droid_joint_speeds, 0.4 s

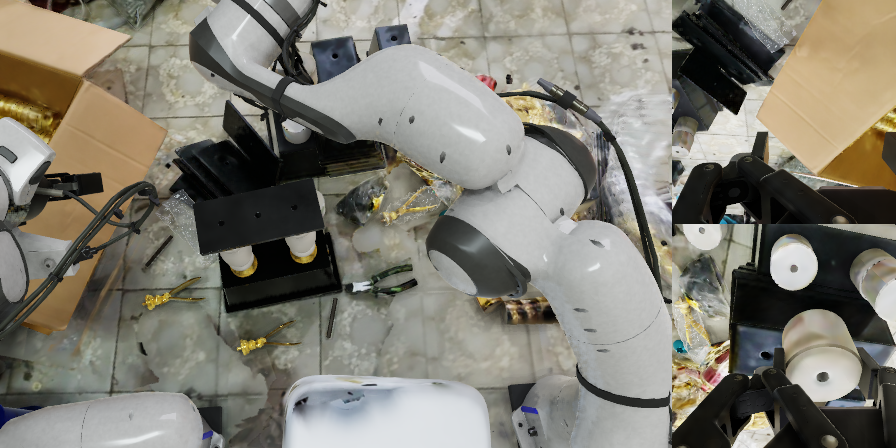R joints 43 44 -2 -54 -14 91 115, 593 72 283, 9 -29 -95, 96 27 1, 56. L joints 4 -64 8 -162 3 126 7, 344 411 396, 48 -1 -88, 0 100 -2, 88. Camera -31 41 1134, 36 -1 -93, -7 -100 -2

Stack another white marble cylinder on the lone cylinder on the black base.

[0.02, -0.24, 0.01, -0.78, 0.00, 0.52, 0.14, 0.82, 0.00, 0.00, 0.00, 0.00, 0.00, 0.00, 0.00, 0.00]
